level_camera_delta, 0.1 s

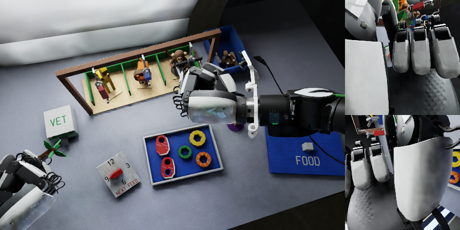R 51 461 286, -27 50 82, 95 1 31, 31, tips 23 101 80, 26 48 87, 23 74 8, 41 72 -2, 58 70 -13. L -310 486 103, -35 57 74, 92 5 40, 12, tips 34 -90 68, 36 -56 74, 15 -76 6, 30 -74 -6, 46 -72 -18. Camera 636, 0 93 37, 100 0 0

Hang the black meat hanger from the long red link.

R497507514501500499497t500501500i500500500 L502500499500500500488t500499500i500501500r500500500
